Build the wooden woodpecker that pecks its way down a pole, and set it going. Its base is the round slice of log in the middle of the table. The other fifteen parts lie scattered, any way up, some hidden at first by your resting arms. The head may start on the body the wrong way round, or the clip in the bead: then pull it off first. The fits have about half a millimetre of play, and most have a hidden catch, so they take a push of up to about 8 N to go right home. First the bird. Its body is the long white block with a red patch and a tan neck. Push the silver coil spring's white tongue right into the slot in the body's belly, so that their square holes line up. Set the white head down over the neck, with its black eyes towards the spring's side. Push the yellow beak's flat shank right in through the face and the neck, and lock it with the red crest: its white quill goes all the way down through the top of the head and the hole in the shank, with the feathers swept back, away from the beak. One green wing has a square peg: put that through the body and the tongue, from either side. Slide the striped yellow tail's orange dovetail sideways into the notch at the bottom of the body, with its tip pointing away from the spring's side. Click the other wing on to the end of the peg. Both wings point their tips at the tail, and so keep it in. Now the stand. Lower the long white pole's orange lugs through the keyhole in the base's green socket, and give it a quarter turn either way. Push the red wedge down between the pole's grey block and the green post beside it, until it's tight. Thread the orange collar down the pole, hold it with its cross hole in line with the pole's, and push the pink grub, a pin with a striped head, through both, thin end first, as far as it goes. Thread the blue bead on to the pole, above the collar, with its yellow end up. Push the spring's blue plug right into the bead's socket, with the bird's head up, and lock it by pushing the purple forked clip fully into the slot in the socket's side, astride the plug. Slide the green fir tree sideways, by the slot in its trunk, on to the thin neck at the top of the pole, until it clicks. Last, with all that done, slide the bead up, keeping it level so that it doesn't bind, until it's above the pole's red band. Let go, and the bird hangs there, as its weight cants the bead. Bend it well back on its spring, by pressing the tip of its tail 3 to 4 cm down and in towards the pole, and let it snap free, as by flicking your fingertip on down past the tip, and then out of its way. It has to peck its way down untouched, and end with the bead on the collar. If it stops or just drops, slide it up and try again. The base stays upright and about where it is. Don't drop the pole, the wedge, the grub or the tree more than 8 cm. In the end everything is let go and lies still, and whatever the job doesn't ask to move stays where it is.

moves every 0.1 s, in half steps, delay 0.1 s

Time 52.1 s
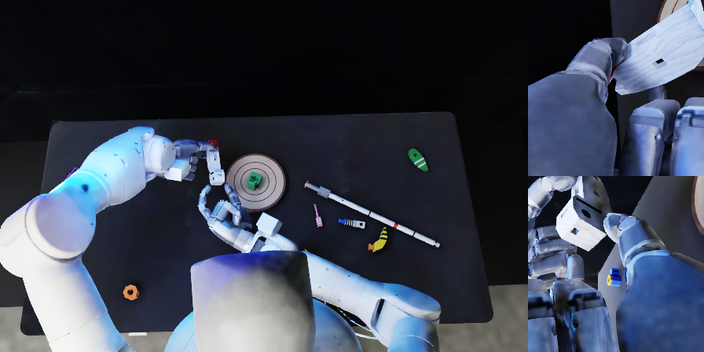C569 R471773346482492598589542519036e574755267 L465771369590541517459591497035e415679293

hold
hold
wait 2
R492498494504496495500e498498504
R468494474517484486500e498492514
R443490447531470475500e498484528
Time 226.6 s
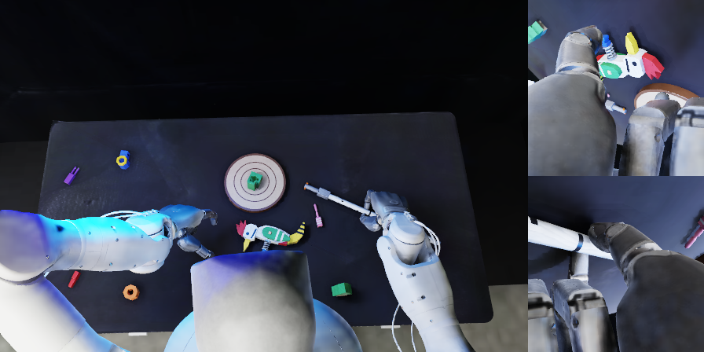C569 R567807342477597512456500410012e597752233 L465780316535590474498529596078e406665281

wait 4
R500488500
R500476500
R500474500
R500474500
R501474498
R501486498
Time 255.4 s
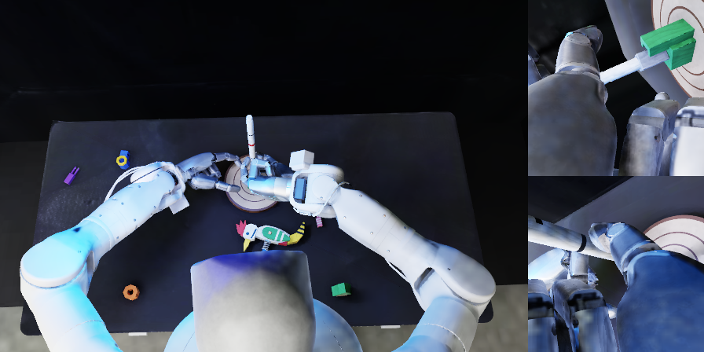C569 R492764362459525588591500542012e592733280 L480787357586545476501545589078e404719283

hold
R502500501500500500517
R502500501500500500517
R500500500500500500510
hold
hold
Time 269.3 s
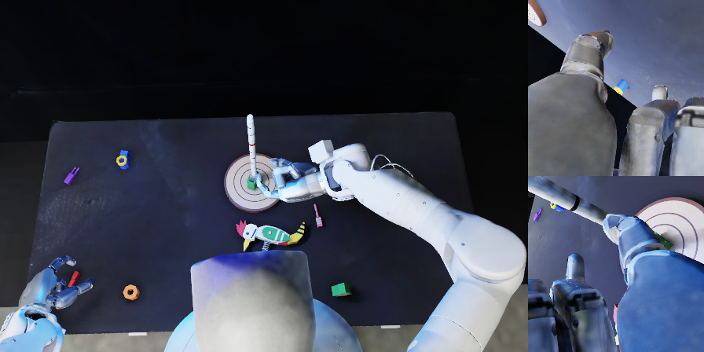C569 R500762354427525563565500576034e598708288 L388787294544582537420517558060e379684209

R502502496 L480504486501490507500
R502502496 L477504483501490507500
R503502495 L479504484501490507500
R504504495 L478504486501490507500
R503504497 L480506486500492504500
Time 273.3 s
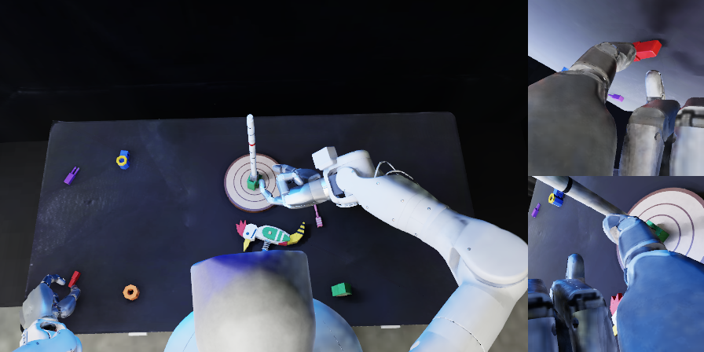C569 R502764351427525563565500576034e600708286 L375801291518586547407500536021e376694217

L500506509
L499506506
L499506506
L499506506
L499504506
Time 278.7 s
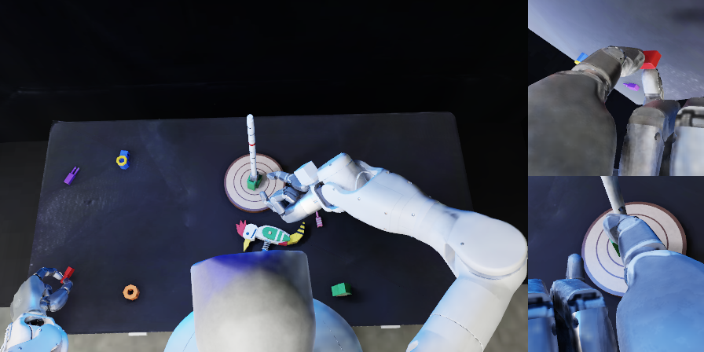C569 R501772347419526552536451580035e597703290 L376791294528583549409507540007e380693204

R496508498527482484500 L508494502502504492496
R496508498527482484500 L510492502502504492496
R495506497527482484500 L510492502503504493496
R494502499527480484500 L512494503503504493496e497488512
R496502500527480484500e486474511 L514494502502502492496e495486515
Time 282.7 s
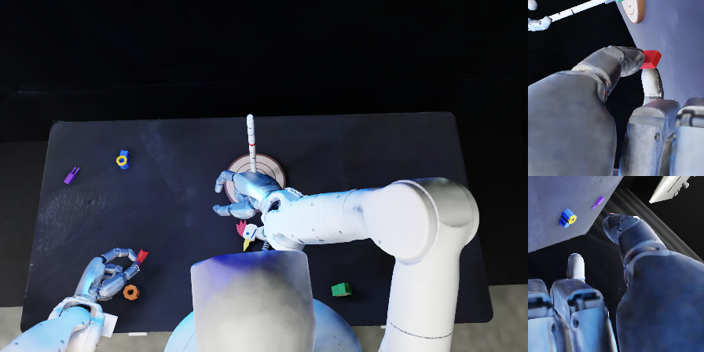C569 R473756333430572494496488401035e556661295 L424780303579542544440549563007e376693218

R485496480527476490500e483492494 L527496504501504494496
R485496480525474489500e490496498 L526496505502502492496
R489498480525476489500 L528496506503502493496
R489498480527476490500 L528496506503504493496
R488498479525474489500 L526496505502504492496
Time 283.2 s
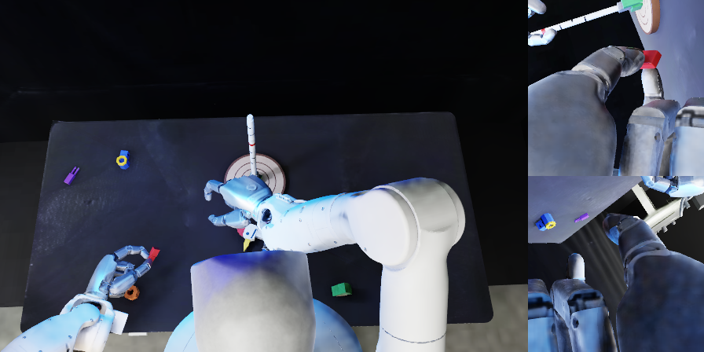C569 R469755327439579497520512403035e549658293 L431779305583536542445551566007e375695222

R489500480525476489500e487494494 L526496505502502492496
R492500479525476489500e493498497 L528496506502502492496
R493500481524476491500 L528496506501504494496
R493502481526476492500 L527496504501504494496
R494504480527474490500 L527496504502504492496
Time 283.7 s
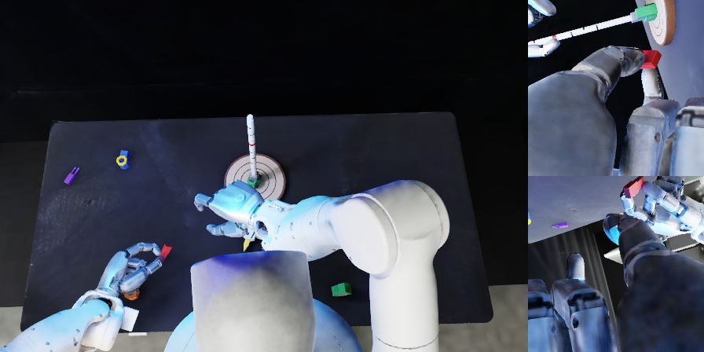C569 R467755321447585503544531415035e543655291 L438778306587530540450554568007e375697227

R496506480525474489500e489498495 L528496506503504493496
R497506483525476489500e504502502 L528496506503502493496
R497506483524476491500 L526496505502502492496
R499506484524476491500 L527496504502504492496
R500508485526476492500 L527496504502504492496
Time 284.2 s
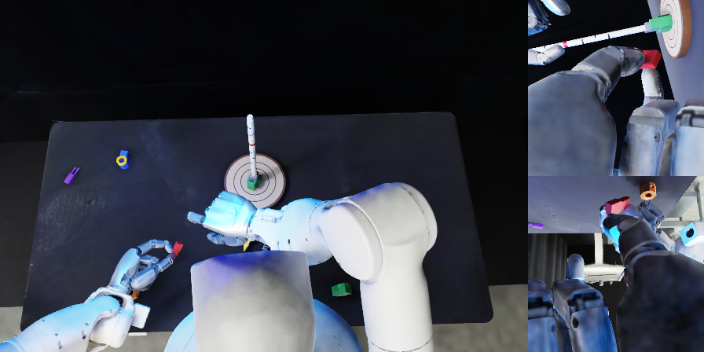C569 R466757316454588512566543438035e539654289 L445777308590523538456556570007e375700233

R502508486526476492500e510506507 L526496505502504492496
R502506492513488495500e520508509 L516498503
R500504496513490495500 L514498502500502496496
R502506492519482493500 L518498504501502494496
R502506492515484496500e510506507 L516498503
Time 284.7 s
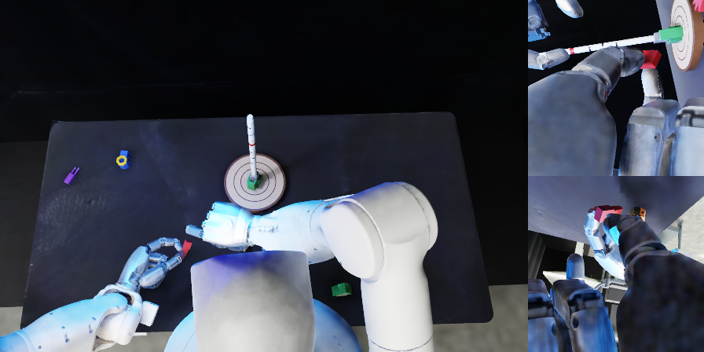C569 R466759313457588521578548460035e539655290 L451776309592517536461558571007e375702238

R503506495513486495500e517508510 L516496503502502496496
R503506495515486496500 L516496503503502495496
R503506495515486496500 L516498503501502494496
R502504496511490496500e525508512 L512498503
R501504498510492498500e540514518 L510498502501502498496
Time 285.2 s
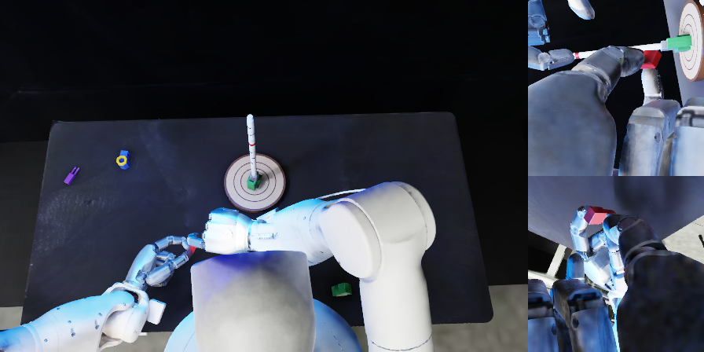C569 R467761311458587527585548478035e539656290 L455776309593513535465559573007e376703241

R503504497510490498500 L510498502502502496496
R503504497511490496500 L510496502
R503504499511492496500e531514514 L511498501502502496496
R501504498510492498500e546520519 L510498502
L506498501e500508491
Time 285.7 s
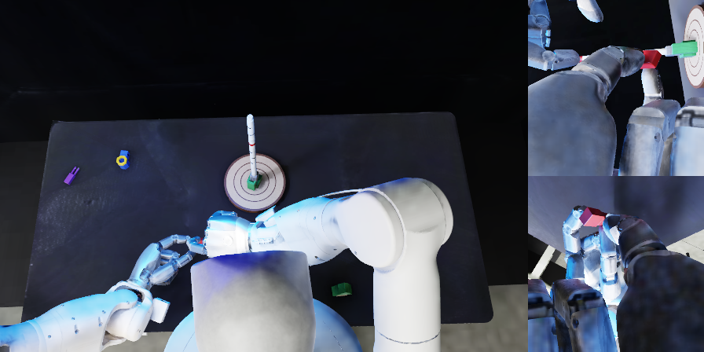C569 R468762310458585531588547490035e546658293 L457775310594510533468559574007e377705243

R499502502 L504500502e499510488
R497506501502498501500e533522515 L503504497499500497496
R497506501503496499500e542530519 L504500500
R498506504 L504498500
R497506501503498499500 L504498502501502498496
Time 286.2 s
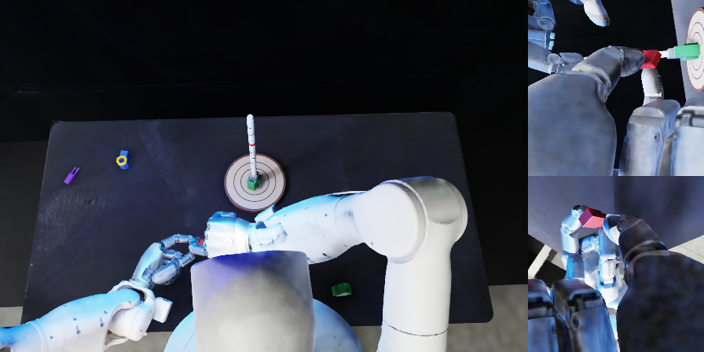C569 R468763311457585532588547494035e554663297 L459775310594508533469560574007e377706243

R497506501e530526512 L505498503
R497506503503498499500e542534515 L506498501
R499506502 L504498500499500497496
R499506502502498501500 L504498502
R498506504e524528509 L505498503
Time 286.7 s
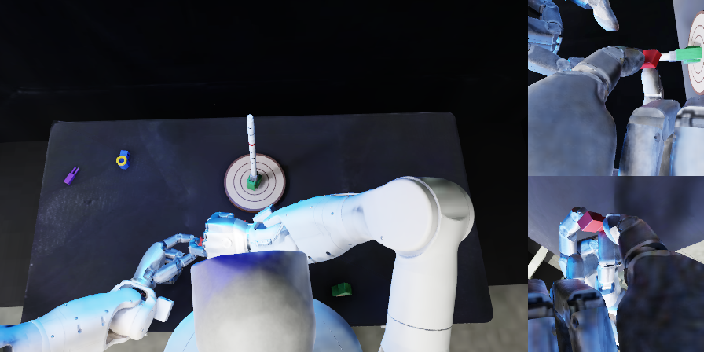C569 R467765311457584533589546496035e559668299 L460775310594507533470560574007e377707243

R497506501503498499500e531532510 L505500503501502498496
hold
Le500506491
Le499506488
L500502496
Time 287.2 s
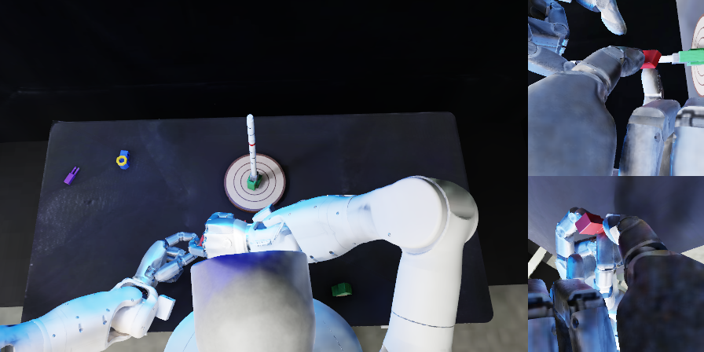C569 R467766311457584534589546498035e562672300 L461774311595506532471560575007e377707243

hold
hold
hold
hold
hold
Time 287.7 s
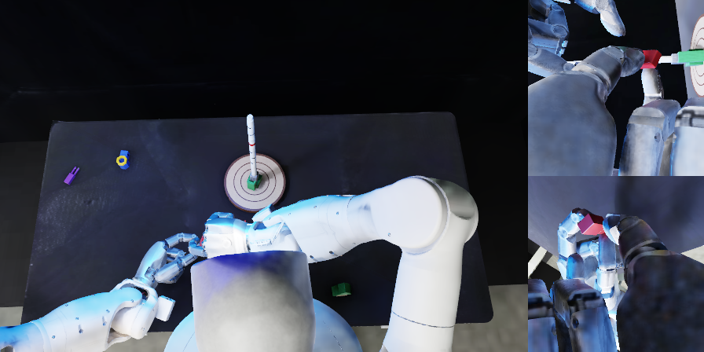C569 R467766311457584534589546498035e562672300 L461774311595506532471560575007e377708243

hold
hold
R498506499499502497494
R496510500498504495494
R494510499498504495500
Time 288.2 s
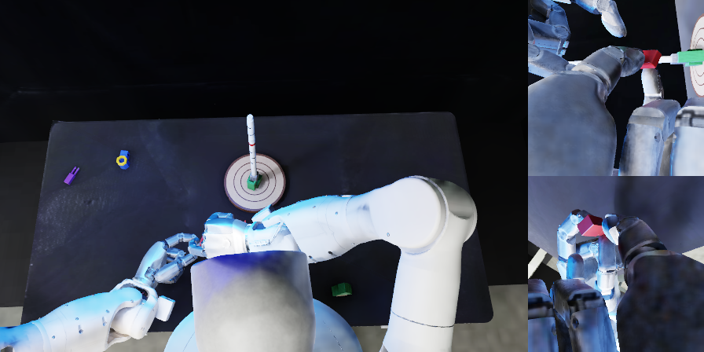C569 R467767311459585534589545497032e562673300 L461774311595506532471560575007e377708243

R496510498498504495500e511522505
R498508499498504495500e519524507
R499506502
R497506503
R497508503
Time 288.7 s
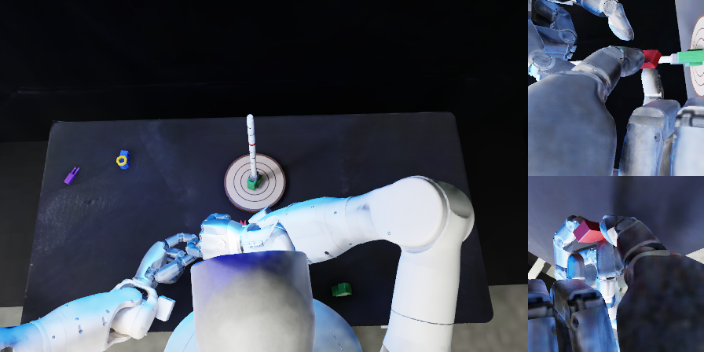C569 R466769311463587534591541494031e563676301 L461774311595506532471560575007e377708243

R497508501e509520504
R497506501e512522503
R498506504
R498506504
R497506501
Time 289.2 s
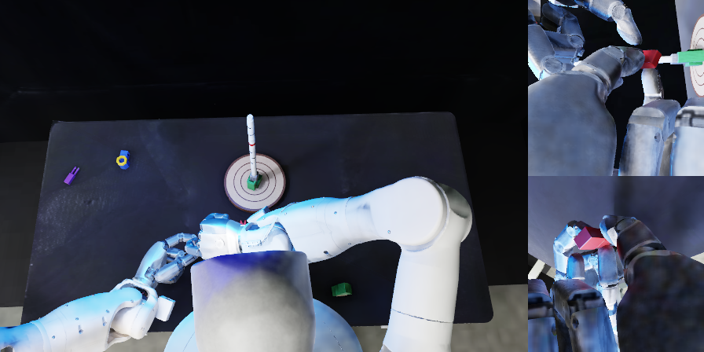C569 R465771312463587534591541493031e564680302 L461774311595506532471560575007e377708243

R497506501
R497506501e507516503
R497506501e508518502
R498506504
hold
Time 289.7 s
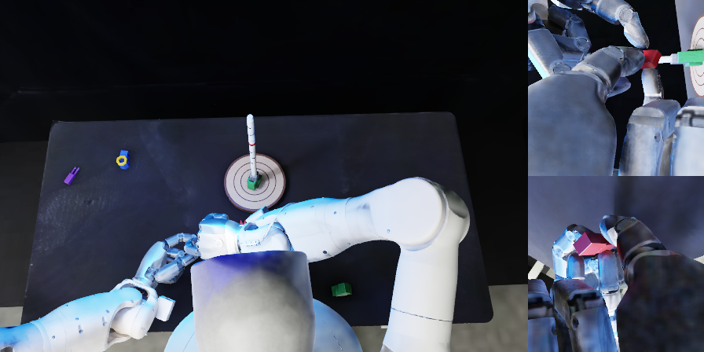C569 R464772313463587534591541494031e564682303 L461774311595506532471560575007e377708243

hold
hold
hold
R500500500500500500471
R500500500500500500471
R500500500500500500490
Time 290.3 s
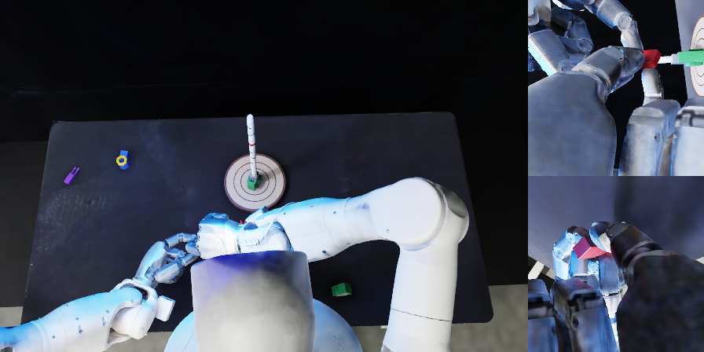C569 R464773313463587534591541494014e564683303 L461774311595506532471560575007e377708243

R500500500500500500490
R500500500500500500490
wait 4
L500500500500500500519
L499500502500500500519
L500500500500500500511
hold
hold
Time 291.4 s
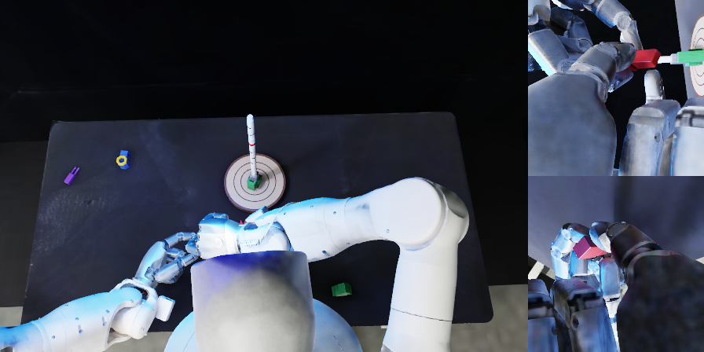C569 R464773313463587534591541494014e564682303 L461774311595506532471560575020e377707242

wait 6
R507500510503504497490 L490500498
R512500521507506494490 L481500493
R514498526508506493490 L479498493
R514498526508506493490 L479498493
R513500524507506494490 L479498493
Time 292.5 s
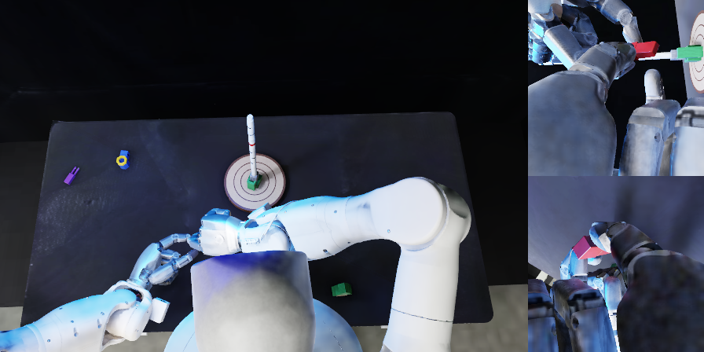C569 R466773317468586539592538492014e564681302 L457774309595506532471560574020e376706240

R513500524509508495490e509502500 L479500493
R510498518506506496490e511506501 L486500496
R510498518504504495490 L494500499502500501540
R512498521505504494490 L493502501505500504540
R515498525507506494490 L493502501504500506536
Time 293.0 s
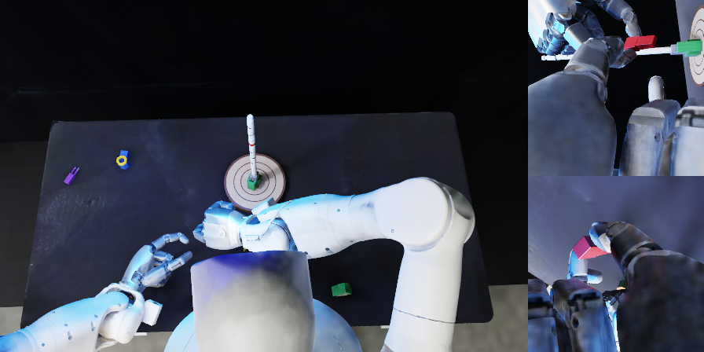C569 R470772322474585546594534490014e565680302 L453774308595506532471559575049e376704238

R515498525508506493490 L493502501505502504522
R514498526508506493490 L493502501505502504509
R513498524507506494490 L493502501505500504500
R513498524507506494490e509502500 L492502503505500504500
R508498517504504495490e509506500 L497502501
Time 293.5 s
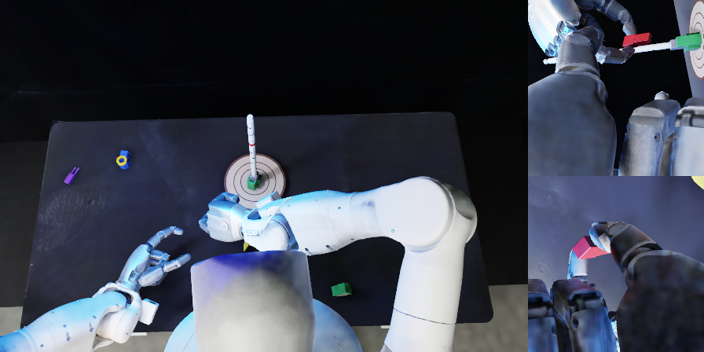C569 R473772329482583553595529487014e565678301 L451775309594509532469555578077e376704238

R510498516503502497490 L502504505503502503500
R514498522506504496490 L504506511505502504500
R515498525507506494490 L506506511505500504500
R513496524507506494490 L508506512505500504500
R513496524507506494490 L508506512503502503500
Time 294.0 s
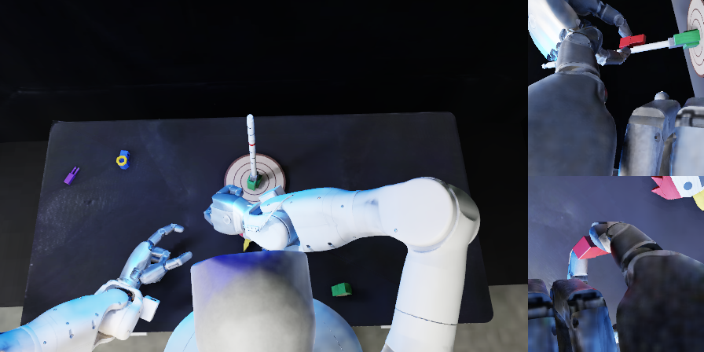C569 R476771334488581557595526484014e566678301 L452776311594512532467551580077e376705239

R514498526508506493490 L506506511503502503500e503514499
R514498526508506493490 L506508511504502506500e503516499
R510498518504504495490 L505510504
R510498518504504495490e506506501 L507506510503500503500
R512498521507506494490e506506501 L509508515
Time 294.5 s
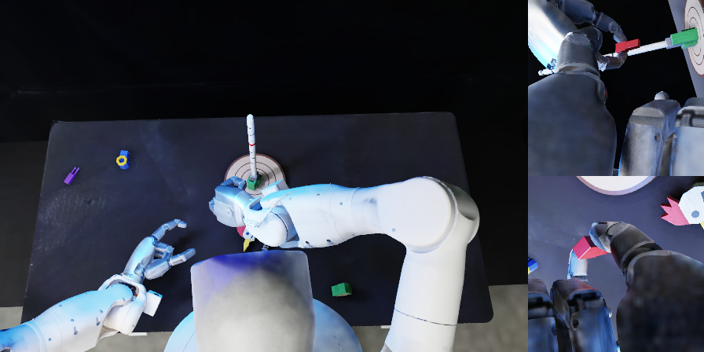C569 R480771340495578563596521481014e565677301 L453778314594514531466547581077e377708241

R514500522507506494490 L510508516503500503500
R513498524507506494490 L510508516505502504500
R514498526507506494490 L513508515505502504500
R514498526508506493490 L513508515
R512498521507504494490 L509506513503500503500
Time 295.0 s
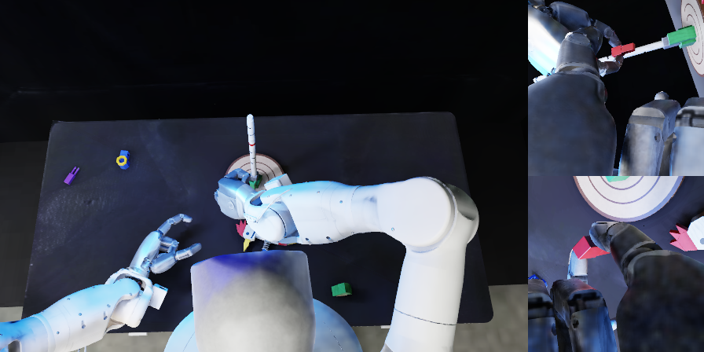C569 R483770346503574567596517477014e565677301 L456780318594517531465543583077e378712244

R511500518507506494490 L510508516505500504500e506520501
R513502524510508493490 L514510517505502504500e507524503
R513502524510508492490 L515514516503502503500
R513502524509508491490 L515510520503500503500
R513502524509506491490e498514504 L516510518505500504500
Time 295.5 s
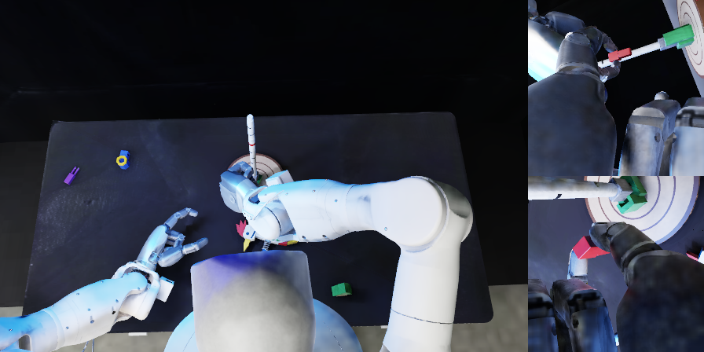C569 R487770352512568573595512473014e563678302 L459783322593519531464539585077e380717247

R509502515507504494490e505514503 L510506511
R508506510506506496490 L511506514503502503500
R508506512508508493490 L513508519
R508508512508506493490 L514508517503500503500e510520502
R506506511508506493490 L511508514505500504500e509520500
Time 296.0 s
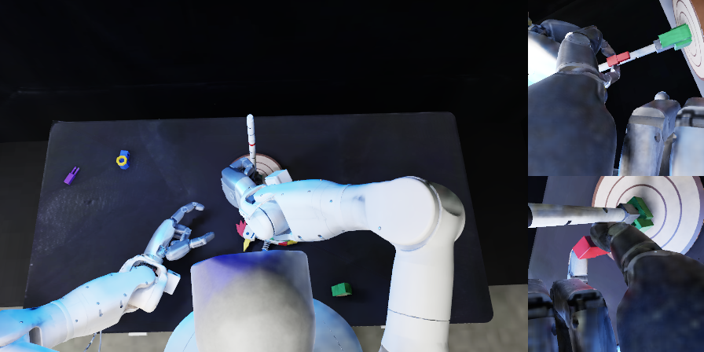C569 R489772356520561576594508468014e561680302 L463785327593521531464535586077e382720250

R506506511507506494490 L510510511
R505506509506504496490e503522503 L509508513503502503500
R504504506504504495490e507522503 L508504510
R503508503502504496490 L507504508
R502510501503502497490 L507506510501500503500
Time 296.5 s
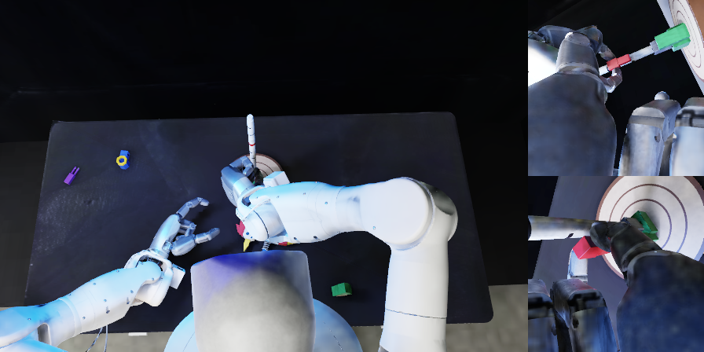C569 R490773359527556578593506464014e560684303 L465787330593523531463532587077e384724252

R502508501 L507506510503500503500
R501508503 L506504507
R499508502503502499490 L506504507501500503500e504514495
R500506500 L506504507e505514494
R502506501501502498490e504514502 L505506504502500501500
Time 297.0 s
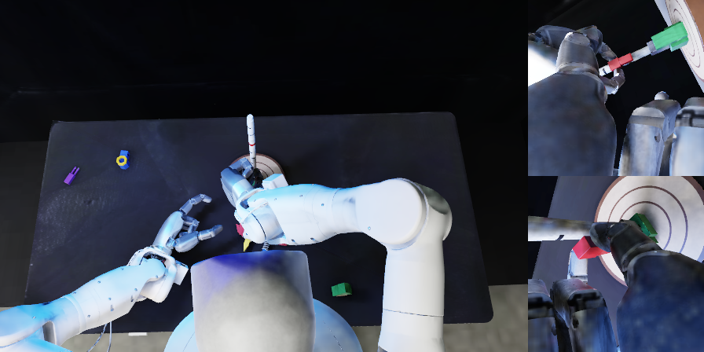C569 R491775359528554579593505463014e558686304 L467788332592524531463529588077e386726252

R502506501e505516503 L504504506
R502506501501502498490 L504502506502502501500
R502506501 L504502506
R500506500 L505502504501500503500
R500504500503500499490 L505502504
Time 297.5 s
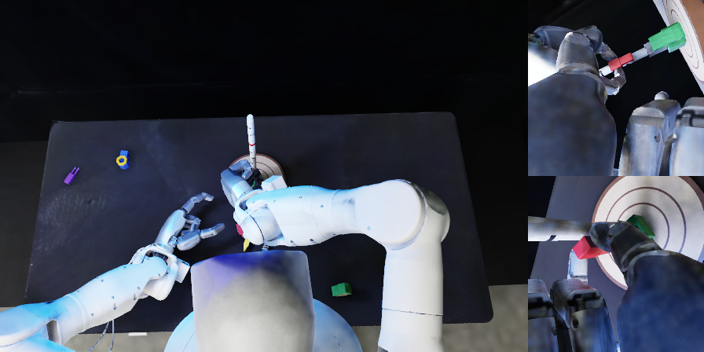C569 R491777359530553579592504462014e558689304 L467789333592525531463528589077e387728253

R500504500 L504502506502500501500
R502506501503502499490 L504504506
R501506503 L505502504501502503500
R500506500 L505502504
R500504500501502498490 L503502503502500501500e503510493
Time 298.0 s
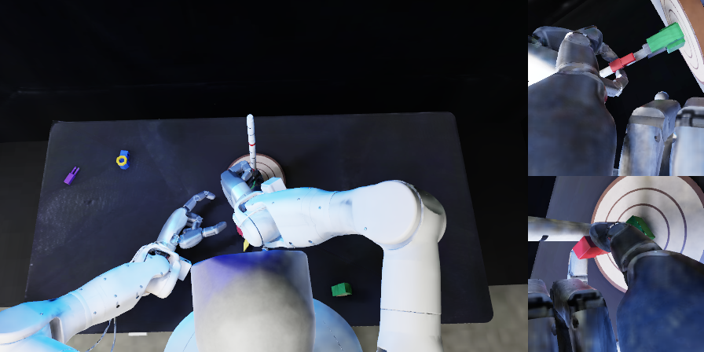C569 R491778359531551580592504462014e557690304 L468789335592526531463526589078e388728254

Le502510492
hold
hold
hold
hold
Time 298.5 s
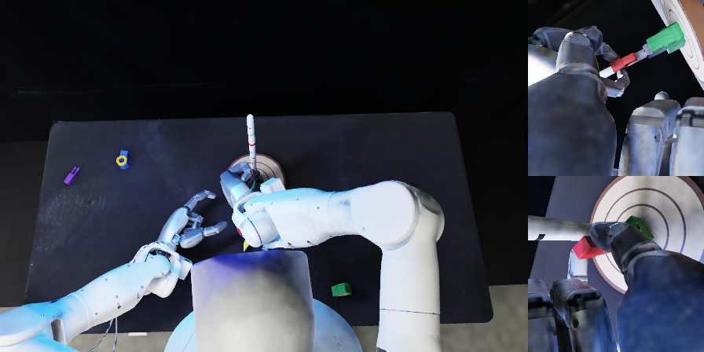C569 R491779359532551580592503461014e557691304 L469790335591526531463525589078e388730253

hold
R502502501
R502506501
R500508500
R498506499
R500506500499500502490
R500508500
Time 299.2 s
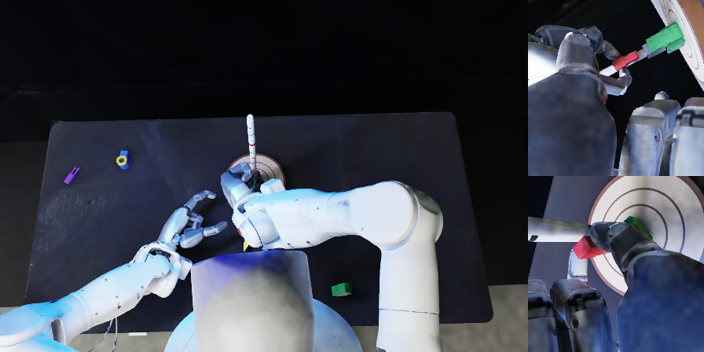C569 R491780359532551580592504461014e557692304 L469790335591526531463525589078e388730253

R500508500
R501506498
Re509508500
Re509506500
hold
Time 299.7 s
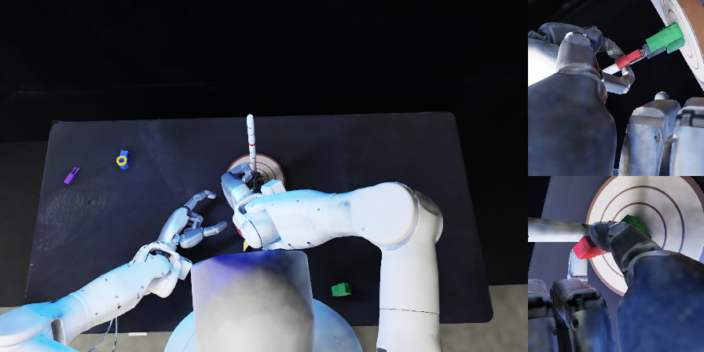C569 R491781359532551580592504461014e557693304 L469790335591526531463525589078e388730253

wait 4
R500504500
R500506500499500502490
R500508500
R499506502
R499506502
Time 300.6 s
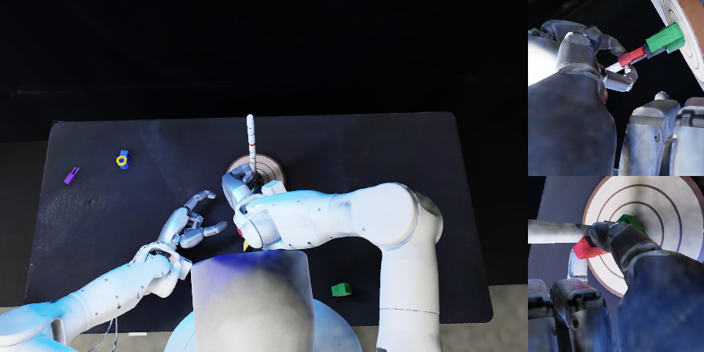C569 R491783359532552579592504461014e558694304 L469790335591526531463525589078e388730253

R500506500
R500506500
R498506499
hold
hold
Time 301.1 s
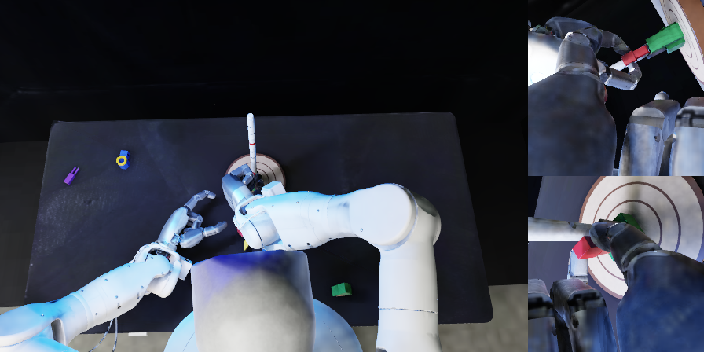C569 R491784359532552579592504461014e557695304 L469790335591526531463525589078e388730253

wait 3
R501500503
hold
R500502500
R500506500
R500506500
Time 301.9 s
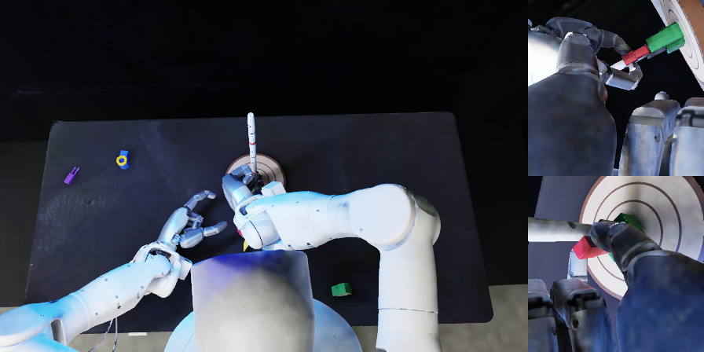C569 R491785359532552579592505461014e557696304 L469790335591526531463525589078e388730253

R500506500
R500506500
R500504500
hold
hold
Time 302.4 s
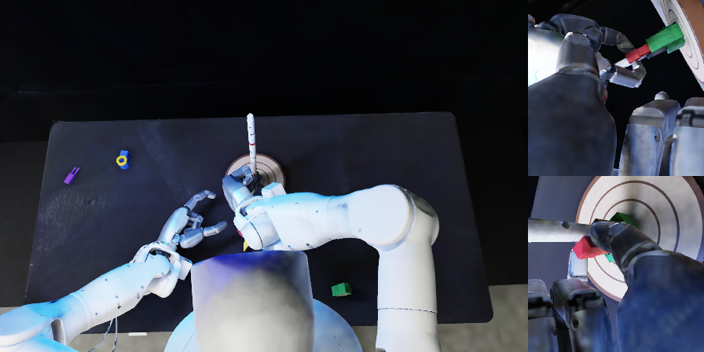C569 R491786359532552579592505461014e557697304 L469790335591526531463525589078e388730253

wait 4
R500504500
R500506500
R500508500
R502508501
R502506501
R500508500
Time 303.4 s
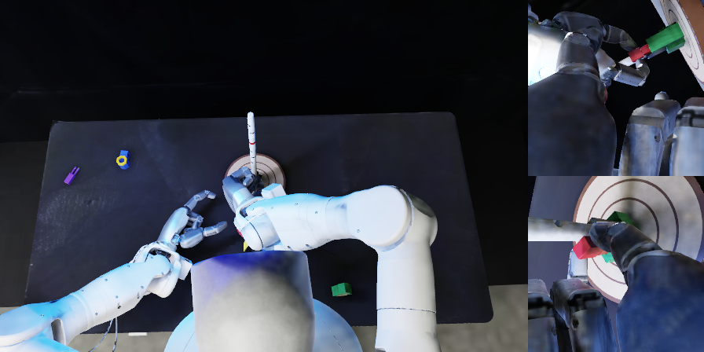C569 R491787359531552580592505461014e556698304 L469790335591526531463525589078e388730253

R500508500
R500510500
R503512499
R503514497
R500500500500500500490
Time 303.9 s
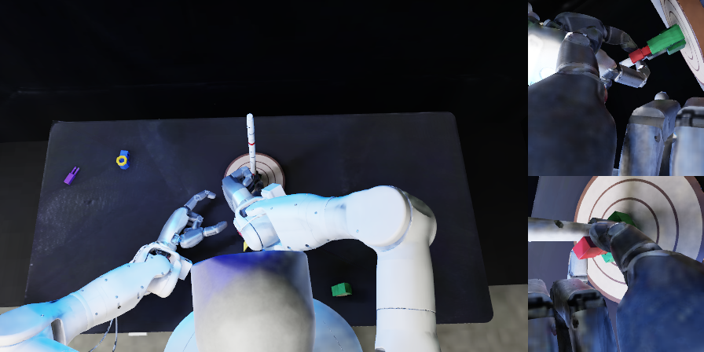C569 R491788359531551580592506461014e556698304 L469790335591526531463525589078e388730253

R500500500
R502498501
R502494501
hold
hold
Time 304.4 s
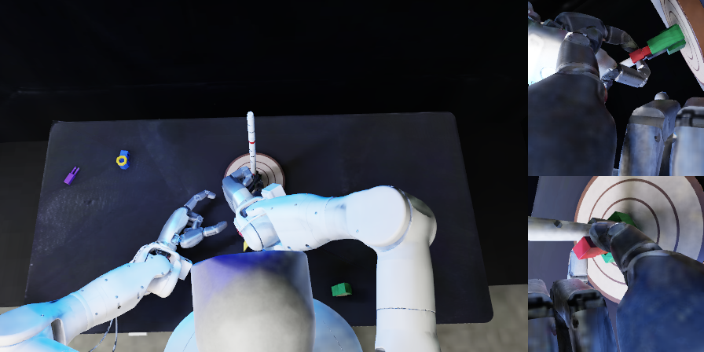C569 R491787359531551580592506461014e556698304 L469790335591526531463525589078e388730253

hold
R500500500498500499520
R500500500498500499520
R500500500500500500512
hold
hold
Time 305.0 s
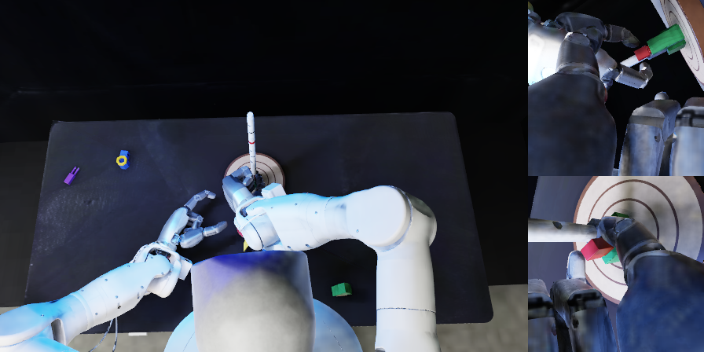C569 R491787360531551580592505461027e556698304 L469790335591526531463525589078e388730253

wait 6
R498488499489500504500
R496476498478500505500
R497476501480500504500
R496478498480500504500
R496474498476500504500
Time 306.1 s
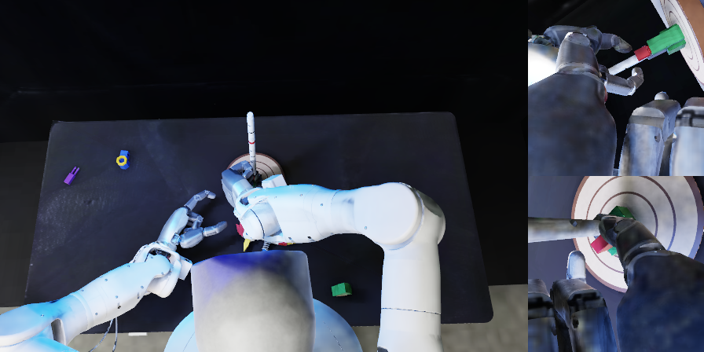C569 R490784359529563572592503461028e559693304 L469790335591526531463525589078e388730253

R497478501480500504500
R499490502492502503500
hold
hold
hold
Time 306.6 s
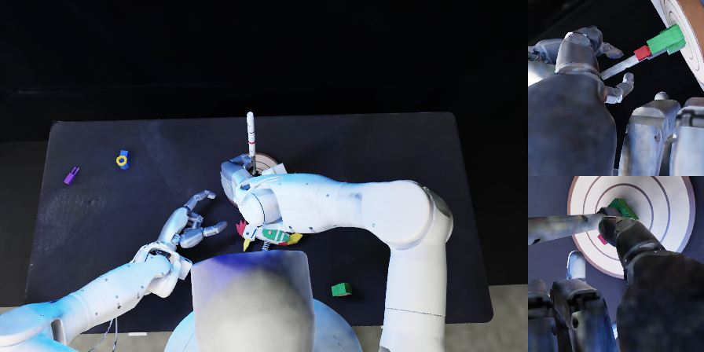C569 R489780359528571565592501460028e561690304 L469790335591526531463525589078e388730253

R500500500500500500471
R500500500500500500471
hold
hold
hold
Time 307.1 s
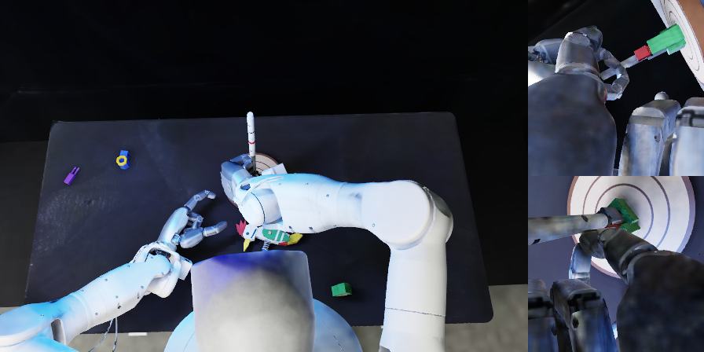C569 R489780359528571565592501460000e561690304 L469790335591526531463525589078e388730253

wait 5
R500506500
R500512500
R500514500
R500512500
R500510500
R498510499
